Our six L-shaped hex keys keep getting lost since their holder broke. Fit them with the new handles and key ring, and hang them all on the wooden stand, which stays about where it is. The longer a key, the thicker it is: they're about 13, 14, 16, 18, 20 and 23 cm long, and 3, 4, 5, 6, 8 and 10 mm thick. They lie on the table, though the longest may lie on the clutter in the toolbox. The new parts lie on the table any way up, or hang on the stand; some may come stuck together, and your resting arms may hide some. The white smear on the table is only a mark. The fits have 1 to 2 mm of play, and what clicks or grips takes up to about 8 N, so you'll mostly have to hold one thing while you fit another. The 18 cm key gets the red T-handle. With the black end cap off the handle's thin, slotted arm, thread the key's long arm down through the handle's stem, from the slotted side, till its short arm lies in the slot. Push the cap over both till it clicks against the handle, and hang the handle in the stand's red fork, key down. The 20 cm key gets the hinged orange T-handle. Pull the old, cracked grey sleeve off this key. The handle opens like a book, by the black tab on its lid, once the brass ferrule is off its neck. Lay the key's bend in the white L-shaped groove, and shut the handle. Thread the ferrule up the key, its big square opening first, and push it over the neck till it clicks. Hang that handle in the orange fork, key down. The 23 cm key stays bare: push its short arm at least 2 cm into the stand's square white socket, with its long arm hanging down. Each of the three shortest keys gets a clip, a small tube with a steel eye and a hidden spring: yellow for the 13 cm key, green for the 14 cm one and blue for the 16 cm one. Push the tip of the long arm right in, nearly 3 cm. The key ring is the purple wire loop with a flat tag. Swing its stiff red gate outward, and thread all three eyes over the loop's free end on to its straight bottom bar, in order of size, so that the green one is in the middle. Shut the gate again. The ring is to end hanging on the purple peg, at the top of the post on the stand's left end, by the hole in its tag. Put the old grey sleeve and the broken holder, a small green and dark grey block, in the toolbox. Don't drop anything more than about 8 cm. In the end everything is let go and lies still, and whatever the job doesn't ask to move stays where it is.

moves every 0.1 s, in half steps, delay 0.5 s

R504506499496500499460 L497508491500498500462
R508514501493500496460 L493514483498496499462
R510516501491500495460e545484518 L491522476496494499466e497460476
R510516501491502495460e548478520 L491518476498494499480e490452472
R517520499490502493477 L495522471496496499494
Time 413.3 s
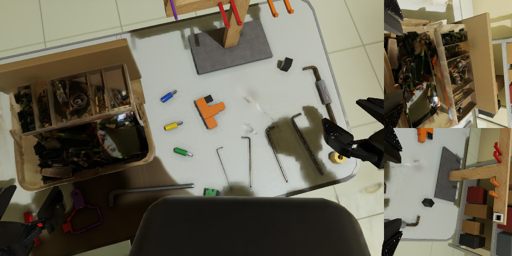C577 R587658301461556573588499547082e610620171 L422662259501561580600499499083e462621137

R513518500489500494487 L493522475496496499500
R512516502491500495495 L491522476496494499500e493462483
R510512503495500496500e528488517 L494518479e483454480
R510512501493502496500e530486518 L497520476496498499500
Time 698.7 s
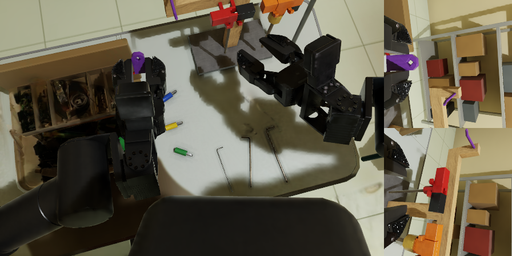C577 R538645332451540578585500553046e644586257 L479635318485533593599506513026e414630221

L530494510511496499490
L530494510513496500490e552538489
L530494510513498500490e556540482
L527498508509496499490
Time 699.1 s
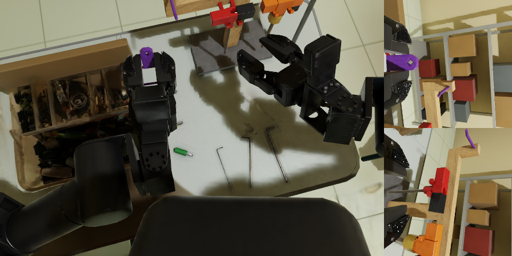C577 R538645332451540578585500553046e644586257 L484634320483526595599505516026e420636221

L524494510509496499490
L524494510509498499490
L522492509509498499490e543524484
L520492509509498499490e547526479
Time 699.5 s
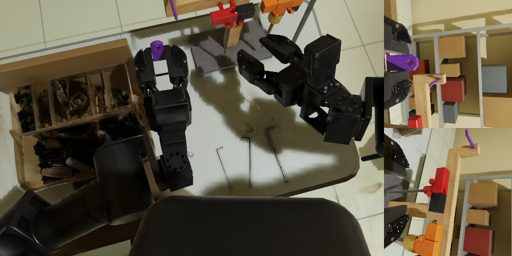C577 R538645332451540578585500553046e644586257 L489632322481517597598504519026e428641222

L515500505507496498490
L513498506506496500490
L517498505
L515494507504500499490e528512492
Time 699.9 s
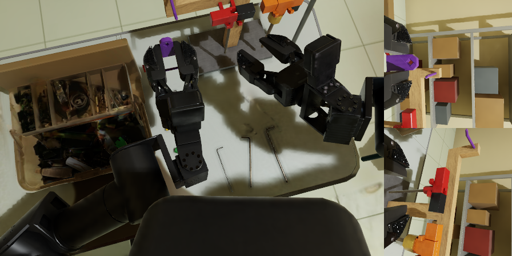C577 R538645332451540578585500553046e644586257 L494631324479511597598502521026e435645221

L511494506506498500490e528512486
L505502506
L503500509
L503496509
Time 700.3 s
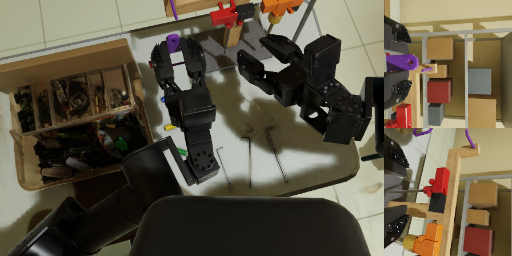C577 R538645332451540578585500553046e644586257 L497630325477506597597500523026e442649219

L503494511503500499490
L503496511
L502496513504500499490
L502494513e513504500
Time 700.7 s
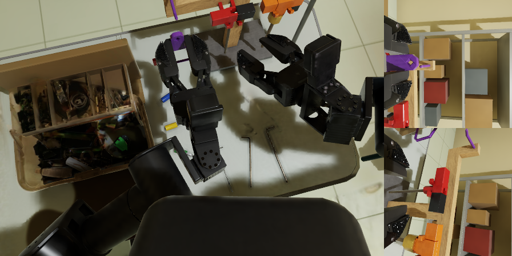C577 R538645332451540578585500553046e644586257 L498630326476503597597500524026e445650218

L503496511e515504499
L501498509502498501490
L501500511
L503498509
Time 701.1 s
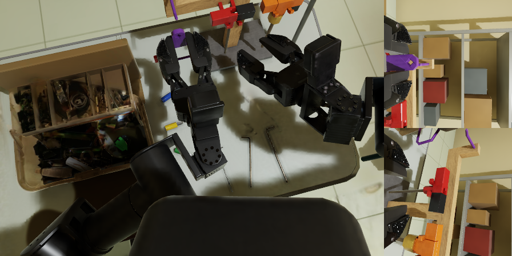C577 R538645332451540578585500553046e644586257 L499630328476502597597499524026e446650219

L503496505
L501496503
L501498503
hold
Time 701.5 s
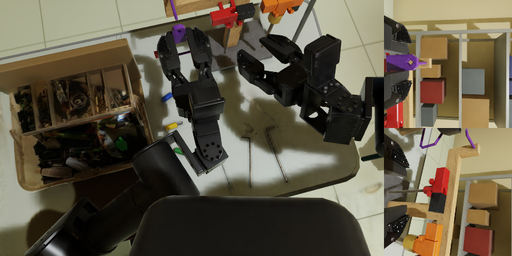C577 R538645332451540578585500553046e644586257 L499629330475501597597499525026e448650219

L501496503
hold
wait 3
L499502504499498502490
L498502508501498504490
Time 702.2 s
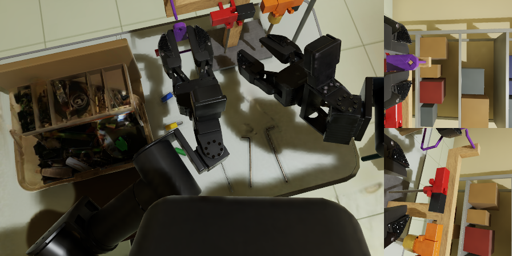C577 R538645332451540578585500553046e644586257 L500629331475500597597499525026e448650220

L498502508
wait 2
L499500502
L500500506
L498500508
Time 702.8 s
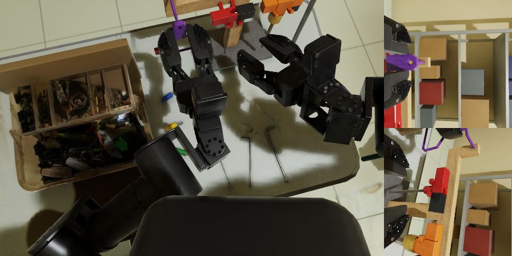C577 R538645332451540578585500553046e644586257 L499629332474500597597500526026e449650220

L497500510
L496500511
L497500510
L497500510
L496500511
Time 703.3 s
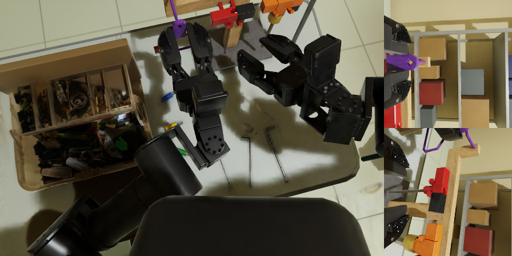C577 R538645332451540578585500553046e644586257 L499629333474499597597501526026e449650221

L496500511e491494514
L498500508e489494513
hold
hold
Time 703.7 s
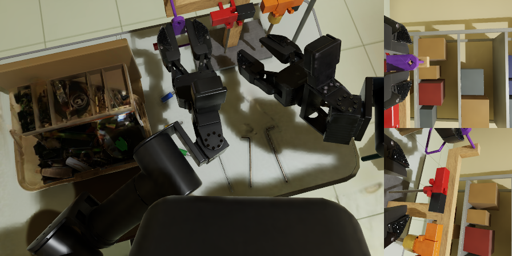C577 R538645332451540578585500553046e644586257 L499629335474499597597501526026e449650222

hold
hold
hold
hold
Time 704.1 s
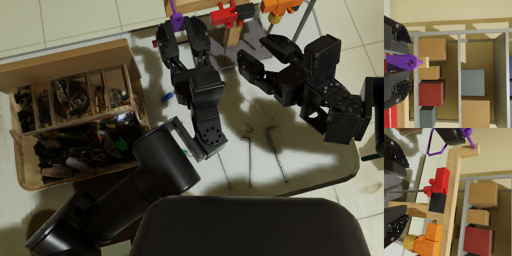C577 R538645332451540578585500553046e644586257 L498629336474500597597501526026e448649224

L499502504
L498502508501502503490
L496502507
L496504507
L497502510
L496502511
L498500508
L498500508
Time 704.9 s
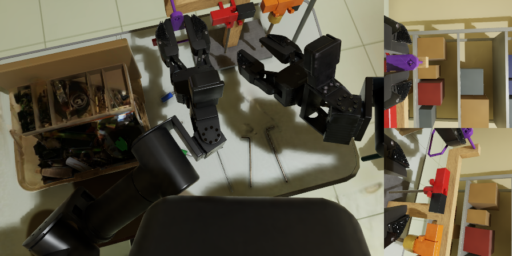C577 R538645332451540578585500553046e644586257 L498629337475499597597501525026e447649224

L497500510e496494513
L497498510e493492515
L498498508
hold
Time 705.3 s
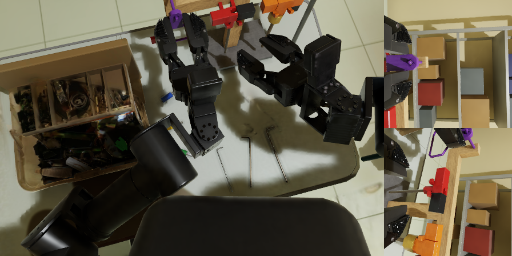C577 R538645332451540578585500553046e644586257 L497630339475499597597502525026e447648225

hold
hold
hold
L500500500500500500516
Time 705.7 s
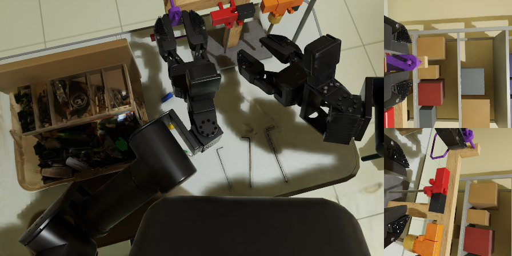C577 R538645332451540578585500553046e644586257 L497630340475499597597502525026e446647227

L500500500500500500516
L500500500500500500514
L500502500498500499507
hold
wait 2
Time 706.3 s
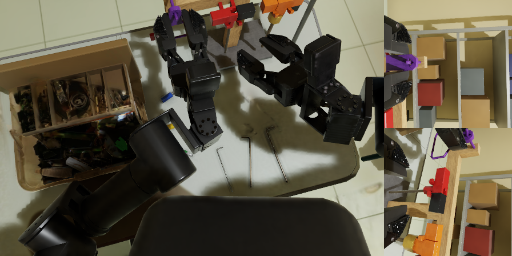C577 R538645332451540578585500553046e644586257 L497630341475499597597502525030e446647227

hold
L502502488
L503502476
L508504469
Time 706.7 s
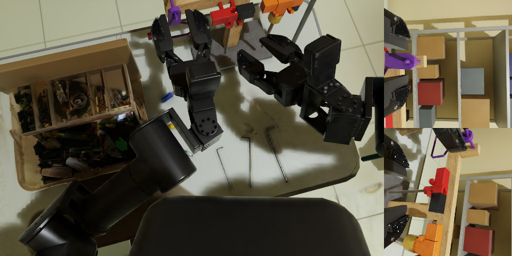C577 R538645332451540578585500553046e644586257 L497629341475499597597502525041e446647227

L508506469
L507504473
R490494499496504499500 L499512485503500497496
R482486498493506496500 L494522494504500495500
R468476496495502496500 L491532495502500494500
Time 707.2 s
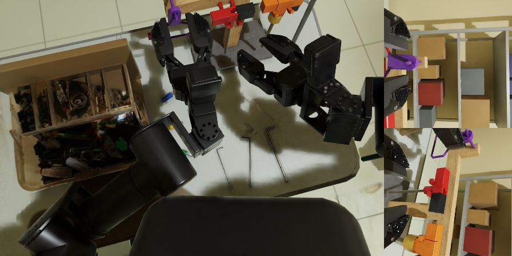C577 R538645332451540578585500553046e644586257 L497629338475499597597501525041e446648226

R469474499497504495500 L489528494502502492500
R471478499495504494500 L489528494504502493500
R469476499495504496500 L489528494504500493500e498506474
R471476499495504496500 L491528495502500494500
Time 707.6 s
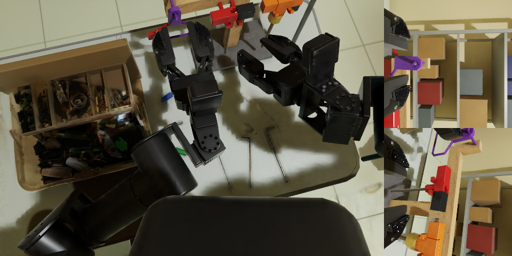C577 R538645332454542578586500551046e644586259 L498630334475498597597499525040e445649223

R476482497 L490522497502500494500
R477482499497502497500 L488520498502500494500
R477484499495506494500 L485526500502500492500
R470476501497504495500 L485530501504500493500
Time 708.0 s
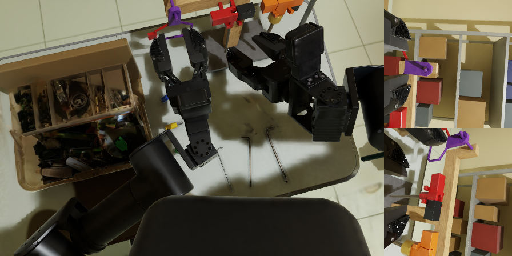C577 R533642331459548578588499547046e640586266 L496635333476497597597493524038e443649219

R475478500495504494500 L485530501504500493500
R474478502495504494500 L485530500504502493500
R472478502495504496500 L484528499502502492500
R474478502495506496500 L483530501502500492500
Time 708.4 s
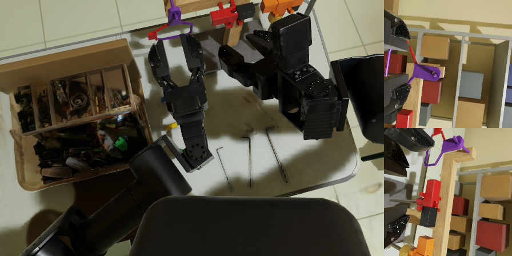C577 R528639331463552577590499544046e635585272 L494640333476497597596487524038e443650215

R480480502497504497500e471500526 L487524502502500492500
R478480503497504497500e469498526 L494514500
R477486501495506494500
R472480502495506494500
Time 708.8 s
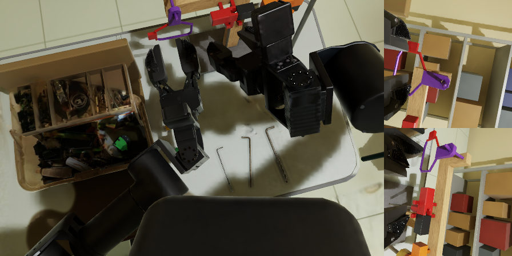C577 R523635330468557576591497541046e628583280 L492645333476495597596481522038e443651213

R474478502495506496500
R473478504495506496500
R474480502495506496500
R472478502495506496500e457460522
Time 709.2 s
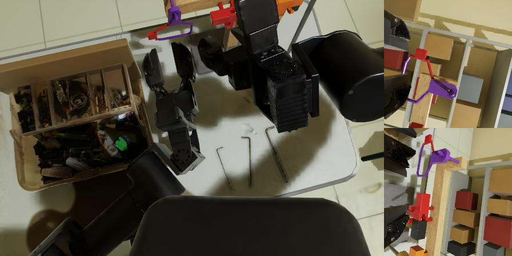C577 R520632330473561574592495538046e622582286 L490649333476495597595477522038e443651211

R480482502497504497500e466456514
R482484505497504495500
R480488504494506494500
R473482504495506496500
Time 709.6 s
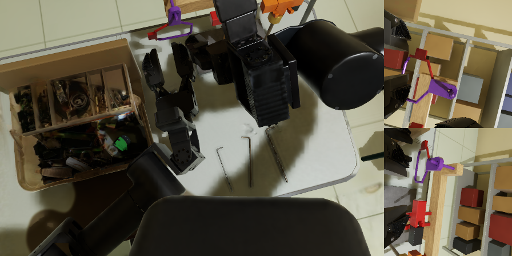C577 R515629330478566572594493534046e613578291 L490649333476495597595477522038e443651211

R473480506495506496500e455448509
R476484503495506496500e456440505
R481480508497506495500
R482488505495504494500
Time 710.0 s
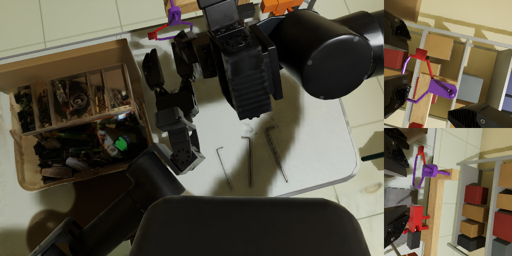C577 R510626330483569570594491531046e605572295 L490649333476495597595477522038e443651211

R482488503497504495500
R487490502e475454494
R490496505498502499500e478448489
R496500513
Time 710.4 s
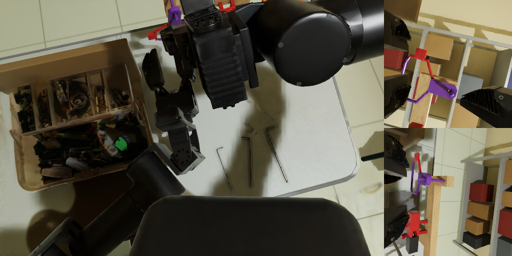C577 R505623330488573568595490528046e597564297 L490649333476495597595477522038e443651211

R494506513499504497500
R491506508e477470493
R493506508497502497500e478460489
R496502511
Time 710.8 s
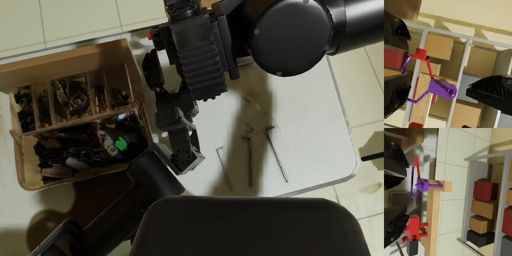C577 R502622330491575566596488526046e591558297 L490649333476495597595477522038e443651211

R496504511
R494506506498502499500e482476492
R494506506e478470489
R494500511
